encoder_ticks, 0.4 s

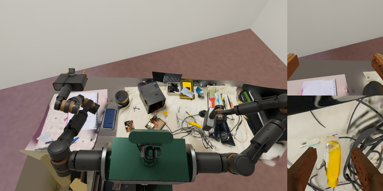R joints 14 43 118 123 65 -42 11, 314 -421 57, -1 0 -100, -94 33 1, 35. L joints -151 -95 122 -148 16 145 -18, 456 403 469, 93 2 -38, 2 -100 -1, 72. Camera -130 32 1237, 50 -1 -87, 2 -100 2
2205,2537,3385,3448,2789,1570,2169,35,330,967,3431,360,2228,3695,1841,72

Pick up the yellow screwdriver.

2189,2535,3375,3441,2762,1583,2187,33,330,967,3431,360,2228,3695,1841,72
